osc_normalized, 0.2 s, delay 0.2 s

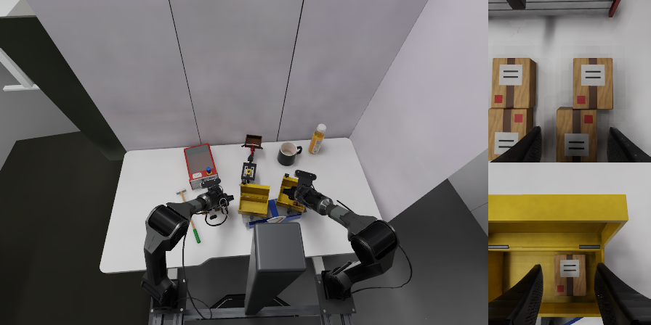R 324 -217 125, 45 -14 -88, -33 -95 -2, 40. L 341 135 43, 33 9 -94, 23 -97 -2, 50. Camera -127 34 1072, 55 -3 -84, -5 -100 0

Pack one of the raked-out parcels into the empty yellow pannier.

[0.000, 0.000, 0.000, 0.000, 0.000, 0.000, 0.20, -0.001, -0.001, -0.011, 0.000, 0.000, 0.000, -0.01]
